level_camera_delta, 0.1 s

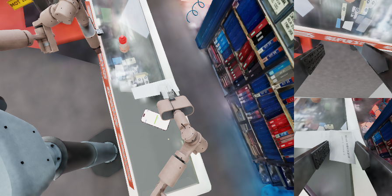R 105 943 275, -16 69 70, 97 0 22, 55. L -270 879 522, -1 100 0, 43 1 -90, 82. Camera 993, 0 97 26, 100 0 0

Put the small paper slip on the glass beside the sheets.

R448495530500501500495 L502499500500500500499
